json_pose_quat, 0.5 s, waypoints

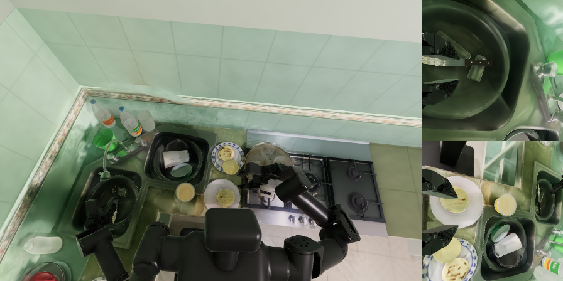R 338 -82 267, -3 57 -82, 100 5 0, 48. L 168 630 53, 56 14 -82, 25 -97 0, 35. Camera 49 57 1353, 42 3 -91, 10 -99 2
{"right": {"position": [0.338, -0.082, 0.267], "rotation": [0.218, -0.660, -0.689, -0.206], "gripper": 0.048}, "left": {"position": [0.168, 0.630, 0.053], "rotation": [0.038, -0.946, -0.119, -0.300], "gripper": 0.035}}

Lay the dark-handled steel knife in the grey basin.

{"right": {"position": [0.337, -0.082, 0.267], "rotation": [0.216, -0.660, -0.689, -0.208], "gripper": 0.050}, "left": {"position": [0.152, 0.620, 0.072], "rotation": [0.038, -0.946, -0.120, -0.299], "gripper": 0.036}}
